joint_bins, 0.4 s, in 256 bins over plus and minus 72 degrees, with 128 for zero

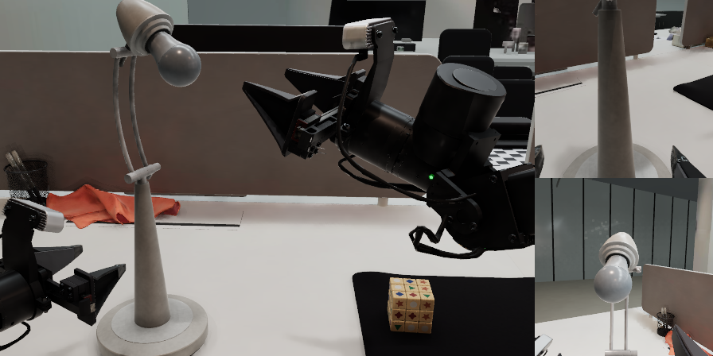R joints 35 70 44 50 -27 9, 274 -15 382, 41 85 34, 90 -44 1, 87. L joints -1 60 5 54 31 2, 297 210 157, 85 -53 -3, -53 -85 -1, 79. Camera -300 -37 483, 94 5 -33, 6 -100 0

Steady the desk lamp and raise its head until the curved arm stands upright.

128 128 128 128 128 128 254 128 128 128 128 128 128 230
